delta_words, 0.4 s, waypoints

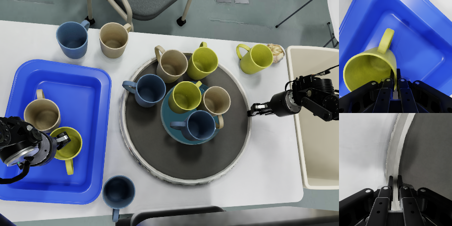R 505 836 206, -24 97 -2, -97 -25 -5, 9. L -128 780 56, 5 100 3, -83 6 -55, 6. Camera 874, 24 95 22, 97 -24 0

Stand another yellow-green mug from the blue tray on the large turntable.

R right 0 tipaway 0 close 2 L right 2 up 52 away 1 cw 1 close 6
